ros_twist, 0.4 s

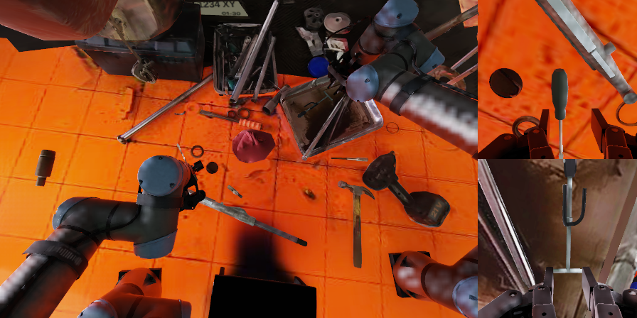R 686 -259 97, -1 0 -100, 83 56 -1, 29. L 376 306 94, 16 7 -99, -42 91 0, 42. Camera 263 151 755, 23 -4 -97, -5 -100 3

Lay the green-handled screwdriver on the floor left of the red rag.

right_twist: {linear: {x: 0.000, y: 0.000, z: 0.000}, angular: {x: 0.00, y: 0.00, z: 0.00}}
right_gripper: {position: 0.030}
left_twist: {linear: {x: -0.001, y: 0.000, z: 0.001}, angular: {x: 0.00, y: 0.00, z: 0.00}}
left_gripper: {position: 0.042}
